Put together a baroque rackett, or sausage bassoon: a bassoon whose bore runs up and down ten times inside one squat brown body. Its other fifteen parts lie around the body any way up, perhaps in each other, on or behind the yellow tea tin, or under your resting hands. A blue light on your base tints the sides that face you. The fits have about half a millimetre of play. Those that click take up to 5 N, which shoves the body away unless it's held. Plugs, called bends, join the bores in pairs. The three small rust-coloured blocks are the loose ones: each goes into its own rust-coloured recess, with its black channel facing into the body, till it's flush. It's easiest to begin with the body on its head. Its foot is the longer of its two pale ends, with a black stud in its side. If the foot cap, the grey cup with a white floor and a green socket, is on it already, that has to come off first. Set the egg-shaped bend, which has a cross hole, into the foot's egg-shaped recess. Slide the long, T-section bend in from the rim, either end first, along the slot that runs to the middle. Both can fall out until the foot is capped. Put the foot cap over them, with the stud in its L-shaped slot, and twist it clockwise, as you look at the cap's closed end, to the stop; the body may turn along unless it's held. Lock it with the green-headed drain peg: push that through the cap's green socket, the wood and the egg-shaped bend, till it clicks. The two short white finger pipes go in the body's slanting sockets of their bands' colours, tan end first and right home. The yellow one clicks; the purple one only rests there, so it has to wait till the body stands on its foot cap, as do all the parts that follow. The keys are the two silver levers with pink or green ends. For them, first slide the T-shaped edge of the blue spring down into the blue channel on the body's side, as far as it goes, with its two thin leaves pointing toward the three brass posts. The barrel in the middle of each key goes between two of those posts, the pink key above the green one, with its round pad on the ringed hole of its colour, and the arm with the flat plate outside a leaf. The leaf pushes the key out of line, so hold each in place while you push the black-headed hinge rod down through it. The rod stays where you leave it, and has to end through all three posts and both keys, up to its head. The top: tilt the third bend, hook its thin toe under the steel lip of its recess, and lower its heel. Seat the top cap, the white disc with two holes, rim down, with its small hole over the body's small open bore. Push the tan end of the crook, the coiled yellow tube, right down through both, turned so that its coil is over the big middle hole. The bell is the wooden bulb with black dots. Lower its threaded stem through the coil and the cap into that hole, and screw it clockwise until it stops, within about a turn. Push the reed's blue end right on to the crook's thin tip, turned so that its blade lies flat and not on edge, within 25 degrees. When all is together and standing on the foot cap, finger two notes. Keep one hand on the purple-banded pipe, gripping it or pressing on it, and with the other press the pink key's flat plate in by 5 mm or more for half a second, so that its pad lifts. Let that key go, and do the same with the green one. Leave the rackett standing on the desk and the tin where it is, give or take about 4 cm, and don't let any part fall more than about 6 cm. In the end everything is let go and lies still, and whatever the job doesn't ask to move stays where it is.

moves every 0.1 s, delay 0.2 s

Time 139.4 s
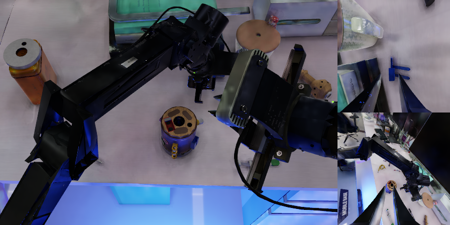C562 R511591303429552547537471588017 L522663369532585541488546412032

L500506499499500501487
L499507498498500501487
L499508498498500501488
L499507498499500501491
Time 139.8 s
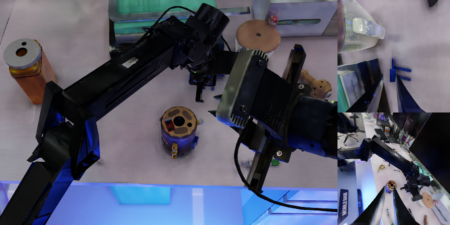C562 R511591303429552547537471588017 L523663369533585541488547412019

L499505498499500501492
L500504499499500500495
L499503499
L499502499
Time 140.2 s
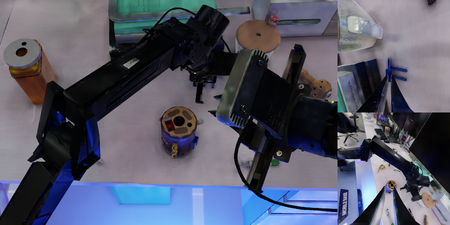C562 R511591303429552547537471588017 L523664369532585541488546412002

L500502499
hold
hold
hold
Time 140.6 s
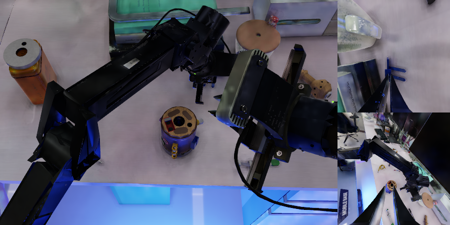C562 R511591303429552547537471588017 L523664369532586540488546412000

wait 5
L498497500
L497494498
L497491499500500500511
L500483501502500499511
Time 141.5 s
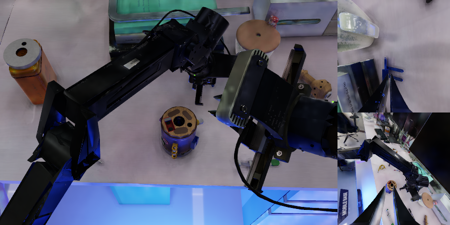C562 R511591303429552547537471588017 L522666368532587539488544411000

L500481502503500499522
L500481502503500498515
L501484502502500498508
L502487503
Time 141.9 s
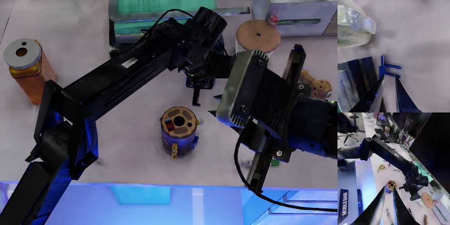C562 R511591303429552547537471588017 L521665367531587538487543411020

L502490502
L503492502
L503493501
L503492501
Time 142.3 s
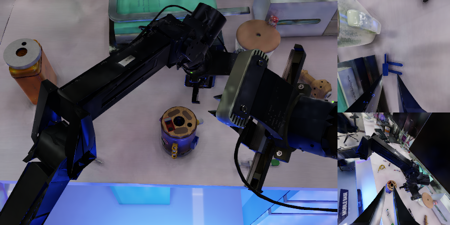C562 R511591303429552547537471588017 L520663368531587539488544411025

L503493501
L503493501
L503495501
L502496500
L501498500
hold
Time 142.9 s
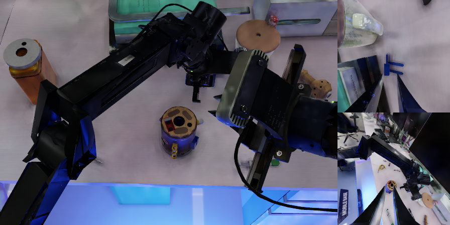C562 R511591303429552547537471588017 L521661368532586539488545411025

hold
hold
L502504504504503500500
L504507508506505500500
L505506510507505500500
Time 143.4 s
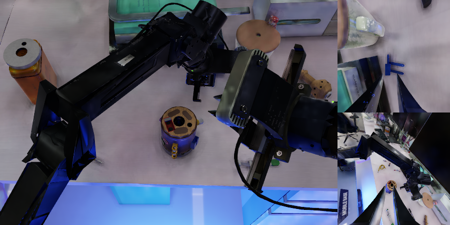C562 R511591303429552547537471588017 L521661368532586540488546412025

L503504507505503500500
L501507505
L500508505
L501508505
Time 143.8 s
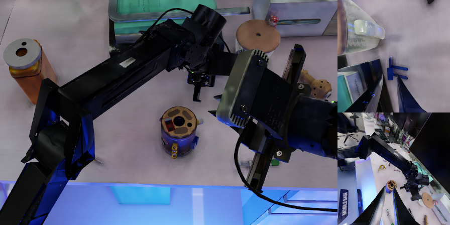C562 R511591303429552547537471588017 L523662370535583544484551416025

L500511504
L499511503
L499509503
L499508503
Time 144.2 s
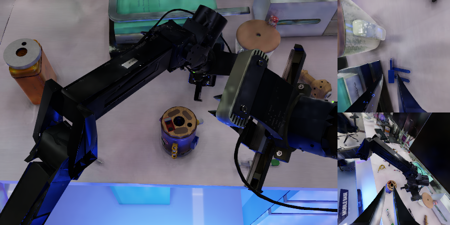C562 R511591303429552547537471588017 L524663371536582544484552416025

L499507503500500501494
L499506502500500501494
L498506502500500501487
L498506502500500501489
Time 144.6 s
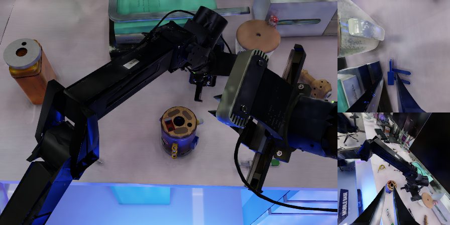C562 R511591303429552547537471588017 L524664372536582544484552416021

L498506502500499501491
L498505501499499501492
L498505500499499501495
L498505499499500501495
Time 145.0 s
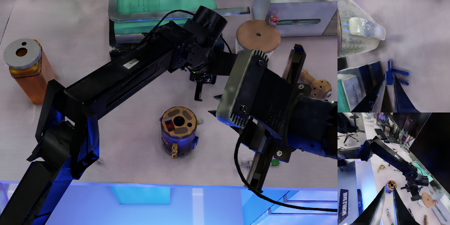C562 R511591303429552547537471588017 L524664372536582545484553416013

L498505498499500501504
L498504499
L498504498
L498504498
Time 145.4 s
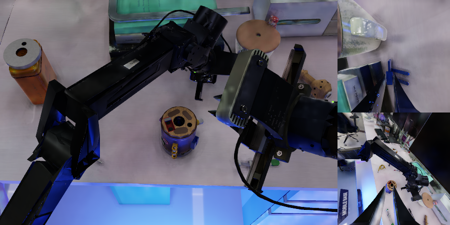C562 R511591303429552547537471588017 L524664373536582545484553417013

L498504498
L498503498
L498503498
L498503498
L498503498
L499503498
L499503498
L499503498
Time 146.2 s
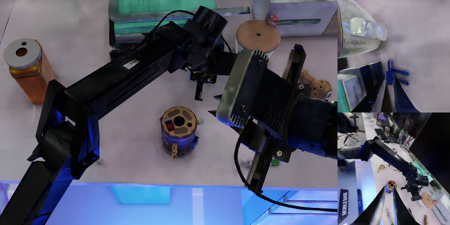C562 R511591303429552547537471588017 L524664373536582545484553417013

L499502498
L499502499
L499502499
L499502499
L499502499
L499502499
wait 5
L497495495
L495489492
L493484490
L495479492
L500480498
L505481504504500497500
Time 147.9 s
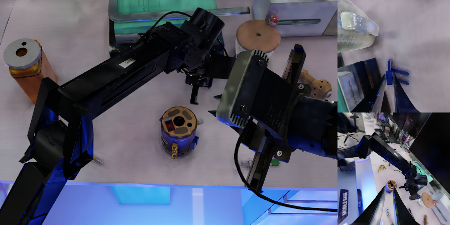C562 R511591303429552547537471588017 L521664369533585542483549415013

L507480507505500496500
L507480507506500496500
L508480508506500495500
L509480509506500495500
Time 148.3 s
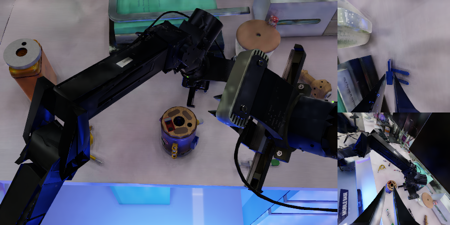C562 R511591303429552547537471588017 L519664367532586539482546413013

L508482508506500495500
L507483507505500496500
L505489505504500497500
L503495503
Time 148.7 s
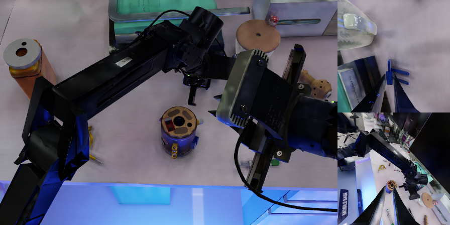C562 R511591303429552547537471588017 L520662368533585542483549415013

L501498502
L500499500
hold
R490506506 L495489493
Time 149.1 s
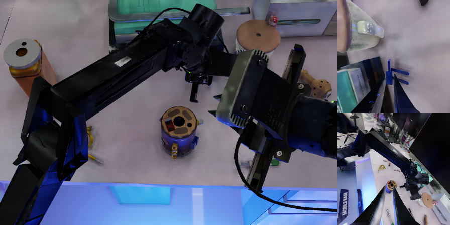C562 R511591303429552547537471588017 L521660369535583544483551416013

R481512512 L490480485
R485510510 L487462477489500498500
R495504505 L485450472479500497500
R499499501 L480455459478505491500
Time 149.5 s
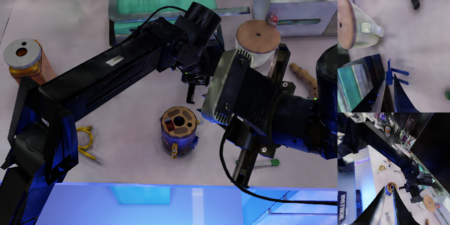C562 R507594305428552546536471589017 L519654365535583543483551415013

R500500501 L477469450482510487500
L481469448488513482500
L487458450493514478500
L488454451496515477500
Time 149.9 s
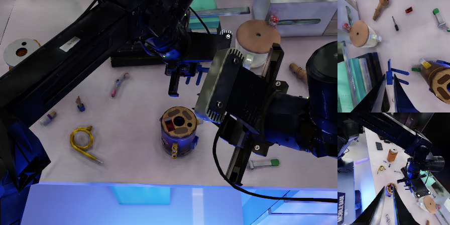C562 R506594306428552546536471589017 L511637351548585522484533407013

L487456450496515477500
L486457449496515478500
L486456449496515477500
L485456449497515477500
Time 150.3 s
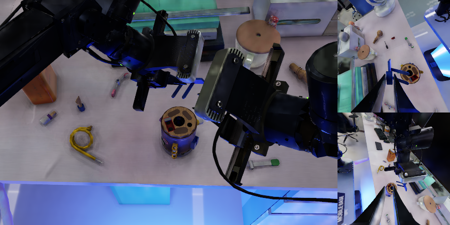C562 R506594306429552547537471588017 L505620333572569508478534408013

L484456449497515477500
L492473468498511485500
L498490485498506493500
L501504496497502499500
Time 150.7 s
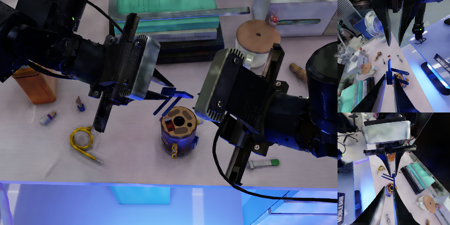C562 R506594306429552547537471588017 L499602316588547495474540412013

L501504498497501499500
L501502499
L501501499
hold
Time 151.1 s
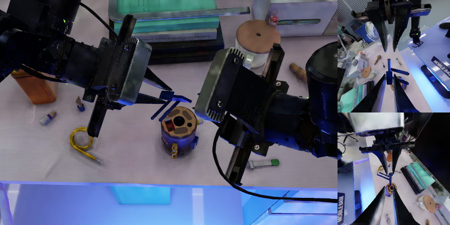C562 R506594306429552547537471588017 L499602314589544493473540413013

hold
hold
hold
hold
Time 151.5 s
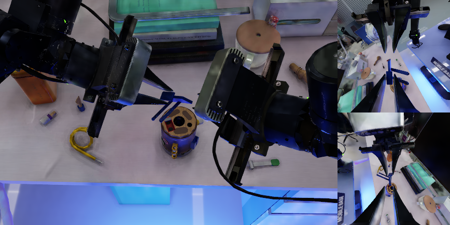C562 R506594306429552547537471588017 L499602314590543492473540412013

hold
R494505504499497501500
R488510509499495501500
R487511508499496501500
R489507505
R492502503
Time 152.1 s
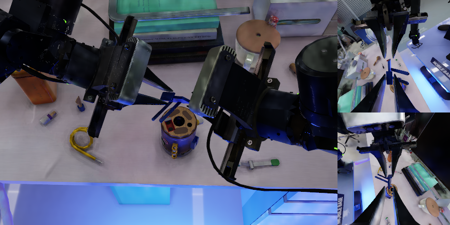C562 R504597308427552545535473590017 L499602314590543491473539412013

R493503503
R495503502
R496502502
R498501501500499500494
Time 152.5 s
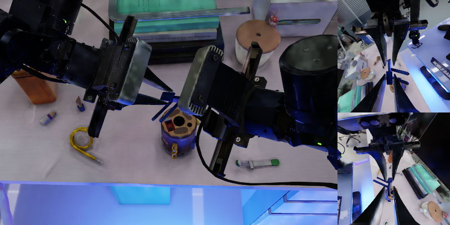C562 R501598310426551544534473590017 L499602314590543491473539412013

R499501501500500500494
R499500500500500500491
R499501500500500500493
R500500500500500500495
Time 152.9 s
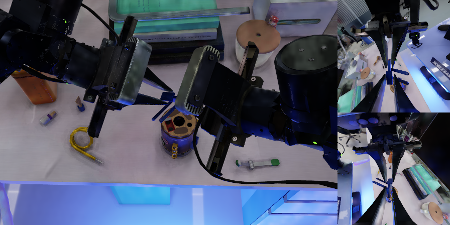C562 R500599310426551544534473590010 L499602314590543491473539412013

R500501500
hold
hold
R500500500499499500504
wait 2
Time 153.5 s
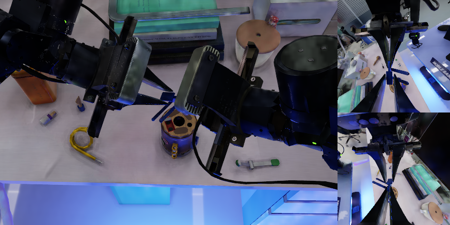C562 R500599310426551544534472590004 L499602314590543491473539412013

hold
hold
L500500500501501500514
L500500500501501500511
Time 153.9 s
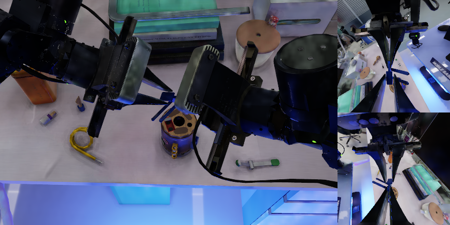C562 R500599310426551543534473590004 L499602314590543491473538412013

L499499500500500500506
L497499500
L491496501
L486493501
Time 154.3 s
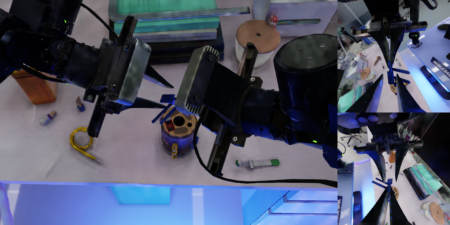C562 R500599310426552542533474591004 L499602314590543491472540412023

L480495500
L476498499
R503507503496503495500 L477517496496487506510
R506516506490506491500 L481534492492475510510
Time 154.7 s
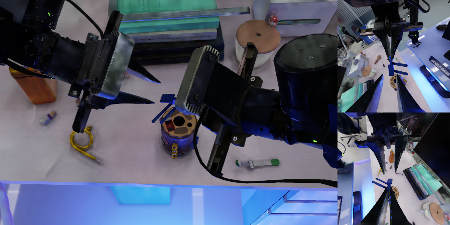C562 R500599310426552542533474591004 L493600315590543492473539412023

R514540510478511481500 L483548495490463507516
R520559513469515474500 L483554501490456501511
R522570511469516473500 L484552503490455492515
R521572507473514476500 L485546505492455484510
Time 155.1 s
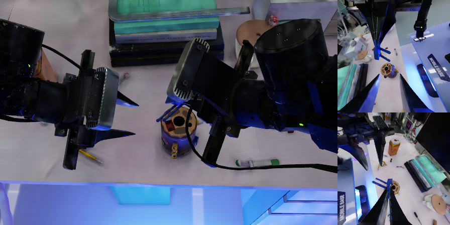C562 R502607314438569538538483591004 L485615309585551514499528404039

R518566505477512479500 L485542505492457477514
R515562505478512479500 L485537505492459472509
R511546502486508487500 L490516508496473480505
R509534500494504494500 L495496510501487489500
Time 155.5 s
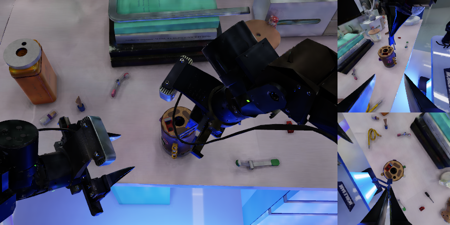C562 R508634319468593519550500586004 L479638305576543550550511414057

R510531498496502494500 L498489509503495495500
R509528498496502493500 L498496505501497498500
R511527496495501491500 L498499503
R512526495495501491500 L498499503
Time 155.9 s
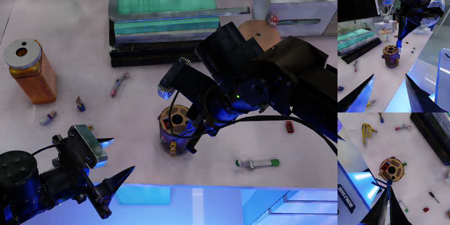C562 R508637321468593517554503584004 L477640306572534560563502423060

R512526494494502491500 L498499503
R513526494494502491500 L499499502
R513527493494501491500
R513527493494501491500
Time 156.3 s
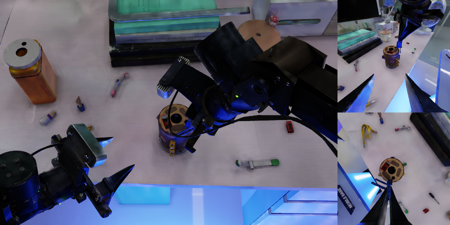C562 R507638321468593517554503584004 L477640306572533561564502424060

R513526493494501491500
R513525494495502491500
R513525493494502491500
R513526493494501491500
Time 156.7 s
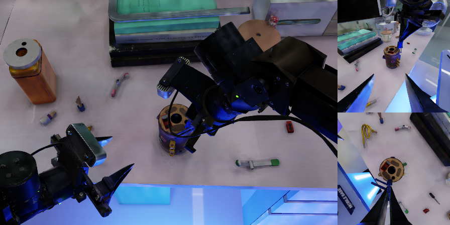C562 R507638321468593517554503584004 L477640307571533562565502424060

R513526493494501490500
R513526493494501490500
R513526493494502491500
R500500500500500500500
hold
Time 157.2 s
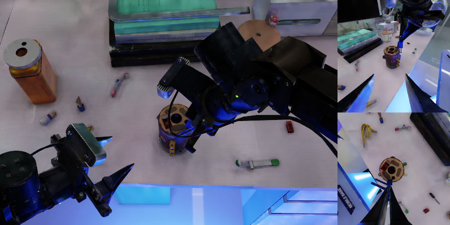C562 R507638321468593517554503584004 L477640307571533562565502424060

R501506498
R502506499
R502506499
R503506498
R503506498
R506504497498500497500
R509501495498500496500
R512502494495499492500
R515503493493499488500
R514506493494499489500
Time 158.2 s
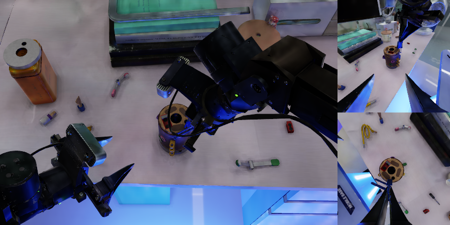C562 R508638321469594516553503584004 L477640307571533562565502424060

R514509493495499489500
R511515494496499492500
R510522495497500493500
R510527495497501493500
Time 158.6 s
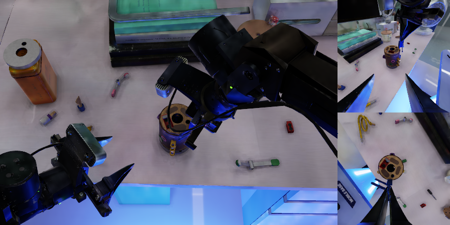C562 R509638321475596512552503585004 L477640307571533562565502424060

R509532496496501492500
R508533498496501492500
R507535498496501492500
R508534497495501492500
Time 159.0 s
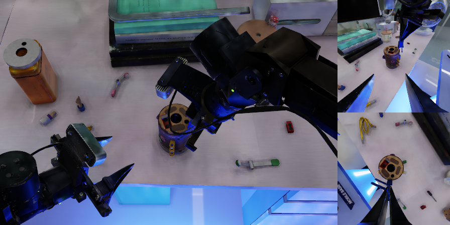C562 R508638321473595514552502586004 L477640307571533562565502424060

R510532495495501491500
R513539494493501489500
R511531494494501490500
R500500500500500500500
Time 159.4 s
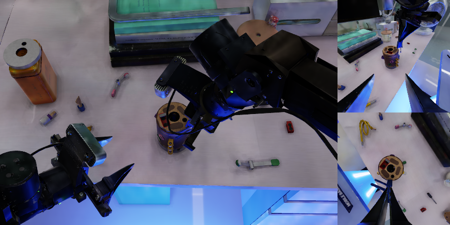C562 R507638322471594516552501586004 L477640307571533562565502424060

R500500500500500500500
R502509498
R502508499
R503504498
R504501497
R507502496496500494500
R511502495494500491500
R514503493493499489500
R516503492492499487500
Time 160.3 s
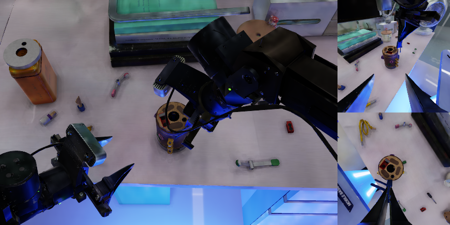C562 R507639322473595514552502586004 L477640307571533562565502424060

R511502494495499491500
R505498495498499496500
R503497497
R501497497
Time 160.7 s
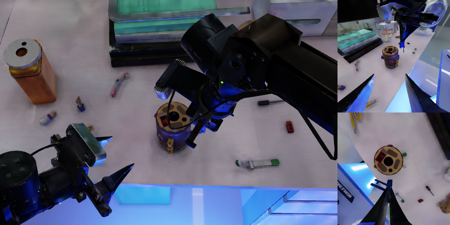C562 R511641321485599507552502586004 L477640307571533562565502424060

R501498497
R501498497
R501498498
hold
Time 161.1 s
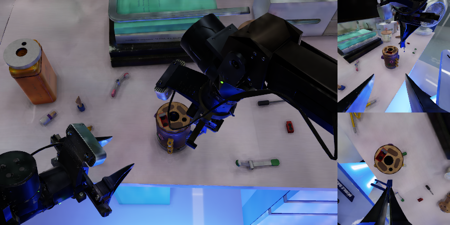C562 R512640321485599507551502586004 L477640307571533562565502424060

hold
hold
hold
R498504501501500501500
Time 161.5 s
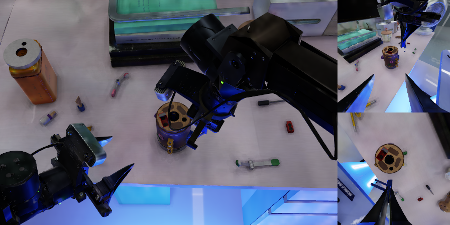C562 R512640321486599506551502586004 L477640307571533562565502424060

R496509502501500502500
R494513503
R493513504501500503500
R493513504
R494512503
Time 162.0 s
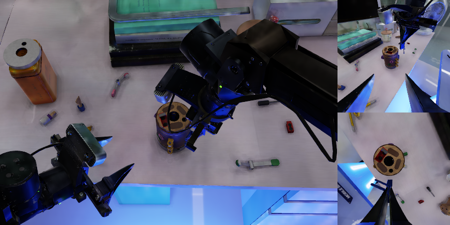C562 R511643321485599508551501586004 L477640307571533562565502424060

R494511502
R494511501
R496508501
R497505501
